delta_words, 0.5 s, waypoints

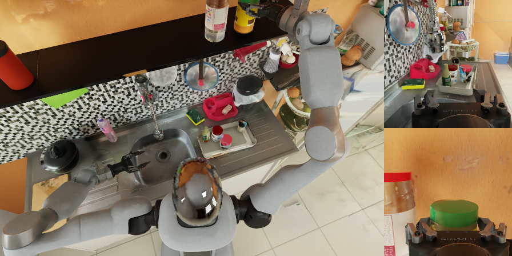R 202 441 855, -57 9 82, 82 1 57, 80. L -255 1034 485, 84 21 50, 51 0 -86, 66. Camera 1243, -1 84 54, 100 2 0

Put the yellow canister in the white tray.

R up 5 near 2 tipaway 1 close 17 L right 0 tipaway 0 open 1
